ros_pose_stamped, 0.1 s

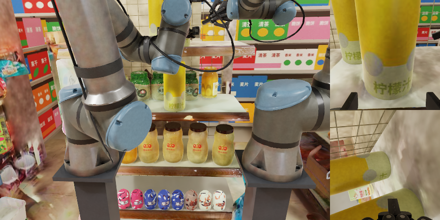R 482 -99 365, 24 88 -42, -26 -35 -90, 1. L 357 8 316, 96 -1 -27, -1 -100 0, 88. Camera -574 -11 380, 93 8 -36, 7 -100 -2
right_pose: {position: {x: 0.4821, y: -0.0990, z: 0.3651}, orientation: {x: -0.822, y: 0.180, z: -0.030, w: 0.539}}
right_gripper: {position: 0.0005}
left_pose: {position: {x: 0.3572, y: 0.0078, z: 0.3156}, orientation: {x: 0.796, y: -0.007, z: 0.606, w: 0.002}}
left_gripper: {position: 0.0876}

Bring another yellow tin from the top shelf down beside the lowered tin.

right_pose: {position: {x: 0.4833, y: -0.0981, z: 0.3651}, orientation: {x: -0.822, y: 0.179, z: -0.030, w: 0.539}}
right_gripper: {position: 0.0000}
left_pose: {position: {x: 0.3586, y: 0.0077, z: 0.3173}, orientation: {x: 0.795, y: -0.007, z: 0.606, w: 0.003}}
